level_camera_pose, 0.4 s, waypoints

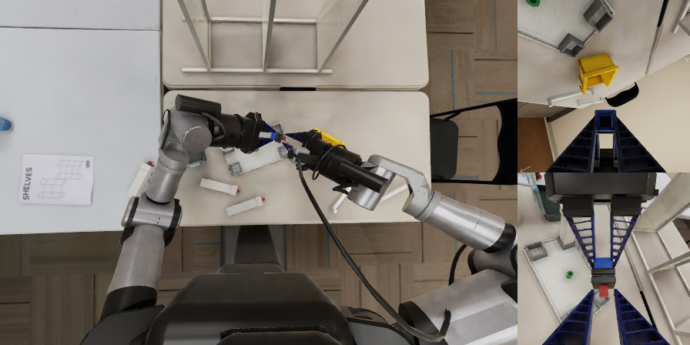R 114 622 122, -67 60 45, 23 -40 89, 27. L 70 627 136, 75 66 10, 24 -40 88, 24. Camera 849, 4 100 2, 100 -4 0
R528655280433560545523460589027 L517657284575566510524460588024

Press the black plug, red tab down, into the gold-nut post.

R536648275433560545523460589028 L517657284575566510524460589001
